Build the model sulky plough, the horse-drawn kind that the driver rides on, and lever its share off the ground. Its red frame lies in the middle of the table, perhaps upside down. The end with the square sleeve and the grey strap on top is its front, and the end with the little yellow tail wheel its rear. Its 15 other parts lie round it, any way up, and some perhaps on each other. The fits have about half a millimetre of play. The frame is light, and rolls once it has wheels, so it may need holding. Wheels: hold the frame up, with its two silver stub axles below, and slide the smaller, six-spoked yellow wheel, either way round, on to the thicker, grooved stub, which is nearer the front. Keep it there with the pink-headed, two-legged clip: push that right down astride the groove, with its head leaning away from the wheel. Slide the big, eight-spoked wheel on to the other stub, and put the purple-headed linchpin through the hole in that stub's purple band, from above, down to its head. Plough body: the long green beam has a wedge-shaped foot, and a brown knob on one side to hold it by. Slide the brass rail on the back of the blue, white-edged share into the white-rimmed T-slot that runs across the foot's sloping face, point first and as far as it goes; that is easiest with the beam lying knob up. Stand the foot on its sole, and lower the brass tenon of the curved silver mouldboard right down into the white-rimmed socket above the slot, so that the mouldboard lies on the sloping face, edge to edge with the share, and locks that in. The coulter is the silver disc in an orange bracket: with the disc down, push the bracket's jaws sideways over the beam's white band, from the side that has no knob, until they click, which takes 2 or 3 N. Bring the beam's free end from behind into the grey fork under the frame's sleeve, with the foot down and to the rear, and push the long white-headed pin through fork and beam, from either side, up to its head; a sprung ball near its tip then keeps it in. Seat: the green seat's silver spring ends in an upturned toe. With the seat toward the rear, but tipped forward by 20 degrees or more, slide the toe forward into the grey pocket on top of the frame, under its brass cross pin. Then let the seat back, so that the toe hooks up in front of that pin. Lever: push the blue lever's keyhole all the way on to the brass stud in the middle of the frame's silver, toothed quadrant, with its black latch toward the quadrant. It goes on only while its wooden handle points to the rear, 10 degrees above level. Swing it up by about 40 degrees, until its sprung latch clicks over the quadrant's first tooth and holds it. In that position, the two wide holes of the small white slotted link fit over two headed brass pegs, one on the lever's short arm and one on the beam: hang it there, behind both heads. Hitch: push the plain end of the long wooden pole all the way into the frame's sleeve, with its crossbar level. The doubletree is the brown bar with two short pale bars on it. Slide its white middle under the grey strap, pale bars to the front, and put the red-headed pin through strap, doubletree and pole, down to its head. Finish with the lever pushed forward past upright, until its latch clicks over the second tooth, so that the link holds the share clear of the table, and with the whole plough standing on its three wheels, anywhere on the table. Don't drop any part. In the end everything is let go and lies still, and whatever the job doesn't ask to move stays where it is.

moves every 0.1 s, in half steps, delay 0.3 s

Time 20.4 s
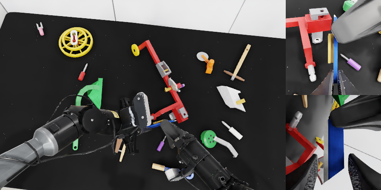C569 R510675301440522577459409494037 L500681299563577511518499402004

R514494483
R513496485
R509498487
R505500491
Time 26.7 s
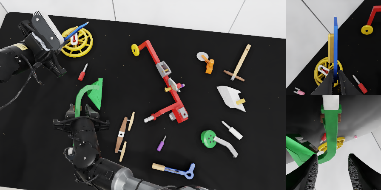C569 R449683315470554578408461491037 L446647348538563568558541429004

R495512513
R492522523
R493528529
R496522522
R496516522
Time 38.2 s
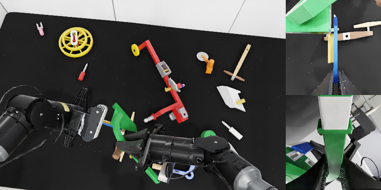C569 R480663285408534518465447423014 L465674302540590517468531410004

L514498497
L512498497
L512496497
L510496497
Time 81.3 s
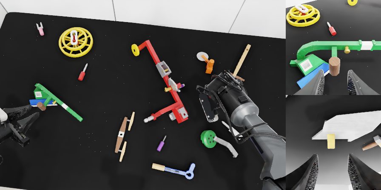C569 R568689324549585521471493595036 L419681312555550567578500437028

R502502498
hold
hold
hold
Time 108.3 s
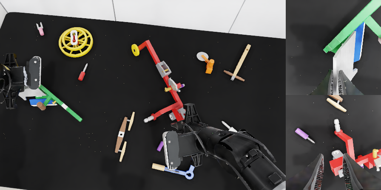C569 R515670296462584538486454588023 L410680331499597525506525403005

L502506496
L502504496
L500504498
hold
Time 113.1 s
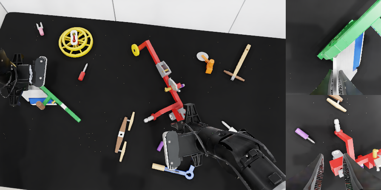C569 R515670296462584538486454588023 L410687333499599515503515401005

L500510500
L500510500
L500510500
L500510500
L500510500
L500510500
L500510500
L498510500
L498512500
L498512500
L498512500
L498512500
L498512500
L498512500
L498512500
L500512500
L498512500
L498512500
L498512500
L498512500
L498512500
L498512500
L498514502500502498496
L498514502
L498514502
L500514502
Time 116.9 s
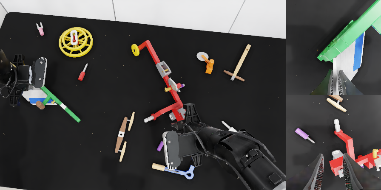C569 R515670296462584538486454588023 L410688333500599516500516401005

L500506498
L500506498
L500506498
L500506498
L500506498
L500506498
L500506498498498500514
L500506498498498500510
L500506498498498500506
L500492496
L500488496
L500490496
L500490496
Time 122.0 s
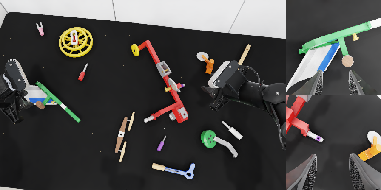C569 R543681335450570552564489576039 L416677319526592527553510416032

R524506542492522523500 L509504493503476486500
R517502529494514517500 L506504497501482488500
R512500523496512516500 L504504500501484490500
R510500521495510514500 L504506498501486490500
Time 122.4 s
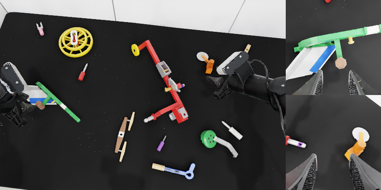C569 R548683342450567556574499567040 L417677317530590531563506423032

R510502521495510514500 L506506497501486490500
R508500517495510513500 L504506498501486492500
R505500514497508512500 L504504500501488494500
R505498514497508512500 L504504500503488494500
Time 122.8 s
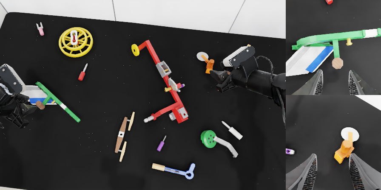C569 R551684347451565558579506561040 L418677316532589533568503427032

R505498514497508512500 L502504500501488492500
R505498514497508510500 L502504500501488492500
R503498510497504508500 L502504502501490494500
R501498506499502506500 L502504502502492496500
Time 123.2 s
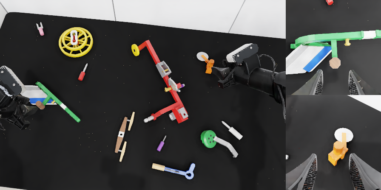C569 R553685349451564559582510557040 L418677315532588535571502429032

R498496500 L502506504502492496500
R496496498 L502504504502492496500
R496496498 L502504502
R496496498
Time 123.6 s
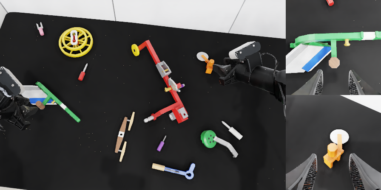C569 R554686351451563560583513554040 L418677314533587536572501431032

R496496498
R496498500
R498498500
hold
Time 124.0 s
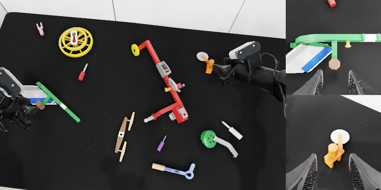C569 R554686351450563560583514554040 L419678315533587537574500433032

hold
R491512509 L505518506
R486524517 L507532511
R482530522500500502500 L507538515
R485522515 L507532511
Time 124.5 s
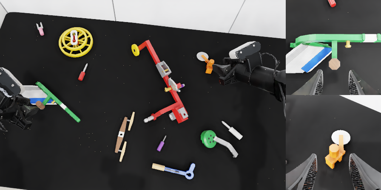C569 R554685351450563560583515554040 L419678315533587538575500434032

R487518515 L509528509
R490514517 L509526507500504500500
R490514517 L509526507
R489512515 L509522507
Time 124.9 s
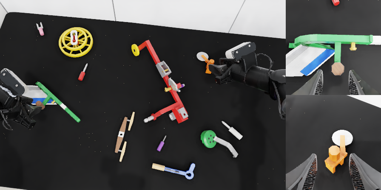C569 R552689353448562559582518554040 L419682317533586539576500435032

R491512513 L509522507
R491512515 L511522507
R489512515 L511522505
R491510513 L508518503
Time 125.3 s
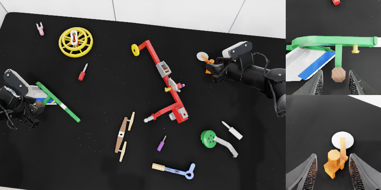C569 R550691355448562559582518554040 L420685318533586539576501435032

R495506509 L506514501
R497504506 L504510500
R498502504 L504508500
R498502504 L504508500
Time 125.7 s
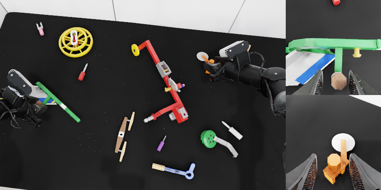C569 R549693356448562559582517554040 L421687319533586539576501435032

R498502504 L504508500
R498502504 L502506500
hold
hold
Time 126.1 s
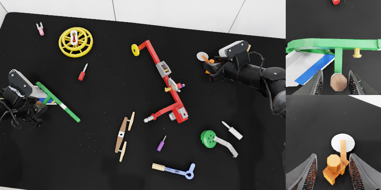C569 R549693357448562559582517554040 L421688319533586539576500435032

R500500500500498500460 L500500500502500500468
R500500500500498500460 L500498500502500500468
R500500498500498500476 L500500500500500500483
R500500498500498500486 L500498500500500500485
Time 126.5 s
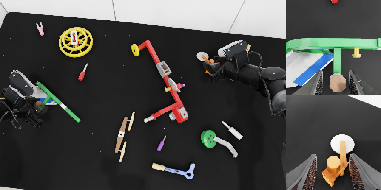C569 R549693357449562560583516554032 L421689319533586538575500434025

R500500498500500500486 L500498500500500500485
R500500498500500500486 L500498500500500500485
hold
hold
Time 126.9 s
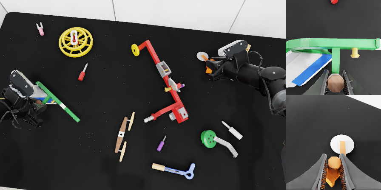C569 R549693357449562560583515554014 L421689319533586538575500434016

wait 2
L500480500
L500462500
R500490498 L524454516508500499490
R500482498 L549450534518502498490
R498468496 L570458544526502498490
R495456494498500502490 L575464551530500495490
R491448495 L577466553531498493490
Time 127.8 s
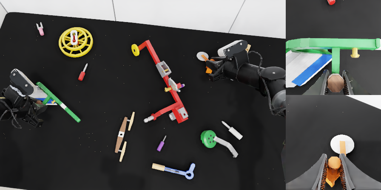C569 R549693357449562560583515554014 L424686318534587537575499434016

R492458499 L550472540524496496490
R477448486497500508490 L551476531522496496490
R459438474489500515490 L563480528524496494490
R446428463486500521490 L577480531526494494490
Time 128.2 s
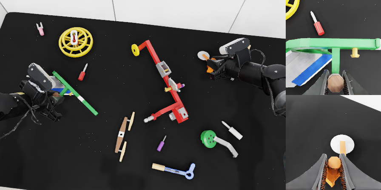C569 R549689356449563559583517553014 L437683324537581545573505432016

R459448470487500515490 L555480525520494494490
R459456466487500513490 L552478519520492494490
R454458458485500513490 L562478514522492494490
R443452451481500516490 L576476513526490494490
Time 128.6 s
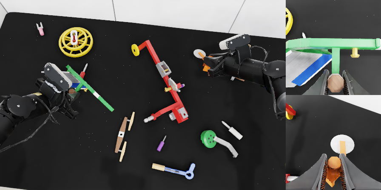C569 R543680353445561556582526551014 L448682327540575552573509432016

R456464464487500511490 L553476513520492494490
R456466460487500509490 L549476505520490494490
R452466454487500509490 L556476497522488494490
R441460445483500512490 L569476489524488494490
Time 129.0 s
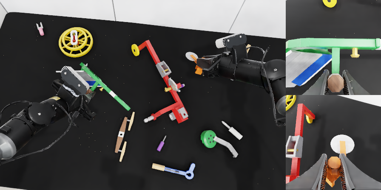C569 R536673347440561552579537548014 L460682327541570559574512434016

R456470460489500509490 L548478496520490494490
R458472458487502509490 L539478488520488496490
R455470450487502509490 L540476478520486496490
R446464441483502512490 L549474469524486500490
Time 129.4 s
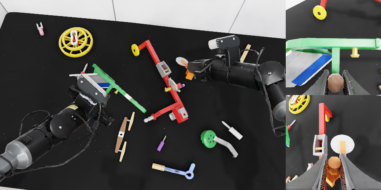C569 R529669341437561548577544545014 L469681324540565565576515437016

R460470456489500509490 L532476481518490500490
R461472453487500507490 L520478476520488502490
R461472445485502507490 L517478466522488504490
R454468434481502510490 L522476454524486504490
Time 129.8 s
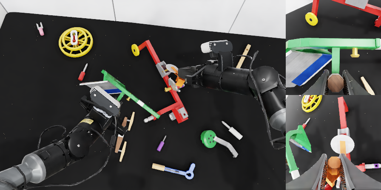C569 R520663333433560544575553540014 L479681318538559571580517443016

R465476451487500507490 L515478468518488502490
R471500452487500507490 L503476468518488502490
R475522452486500505490 L497474466520488504490
R473528450486502505490 L495474464522488504490
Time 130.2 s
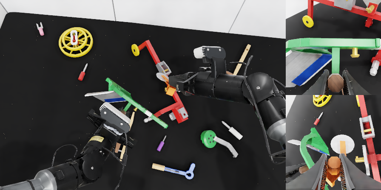C569 R514660326431561540572559535014 L482680311534555577581523447016

R474522458491502507490 L495474468520490504490
R481512474495504507490 L494476478516492502490
R488506483496504504490 L493478493512494501490
R491504487 L494480503510494501490
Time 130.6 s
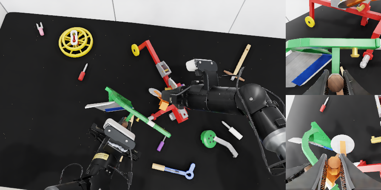C569 R509662317429562533570564531014 L484679304529550581583529452016

R493504487500504502490 L497482508510496501490
R493504489 L497482508510496501490
R493502491500504502490 L499480510510498499490
R493502491 L499478510510498499490
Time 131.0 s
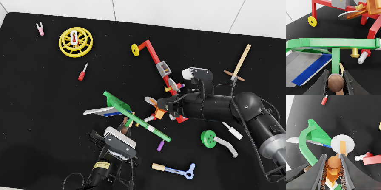C569 R507666312427562530568568527014 L483679300526548584584531456016

R493500493 L501482508508498499490
R493500495 L503484506506500499490
R496496498 L504488504
R498494502 L506492501
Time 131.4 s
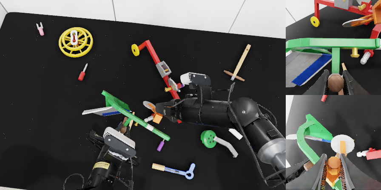C569 R506667309427562530568569525014 L483679300525547585584532457016

R500494504 L504494502
R500494504 L502496500
R500494504
R500494504
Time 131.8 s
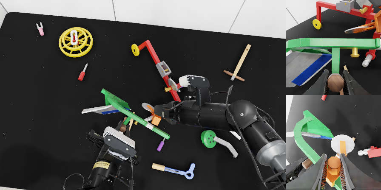C569 R505668308427561530568569525014 L483677301525545586584533458016

R500494502
hold
hold
hold
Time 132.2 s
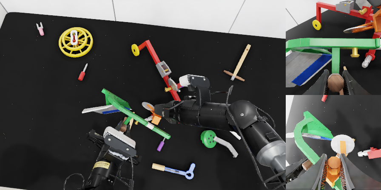C569 R505667309427561531568569525014 L483677301525545586584533458016

hold
R498506498498498502490
R494510497496496504490
R494508497496496502490
R496510500
